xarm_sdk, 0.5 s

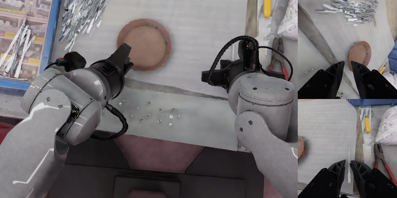R 346 -144 27, 50 4 -87, 8 -100 0, 16. L 315 74 35, 45 -26 -86, 74 -43 52, 17. Camera 146 10 871, 13 1 -99, 11 -99 0
right.set_servo_cartesian([346.3, -143.6, 27.4, 179.9, -30.1, 4.4])
right.set_gripper_position(176)
left.set_servo_cartesian([315.0, 74.2, 34.7, 148.8, 0.0, 59.5])
left.set_gripper_position(184)

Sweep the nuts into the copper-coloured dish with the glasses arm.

right.set_servo_cartesian([346.9, -143.0, 22.2, 180.4, -30.1, 5.0])
right.set_gripper_position(165)
left.set_servo_cartesian([319.3, 71.5, 27.7, 148.7, 0.1, 59.4])
left.set_gripper_position(169)
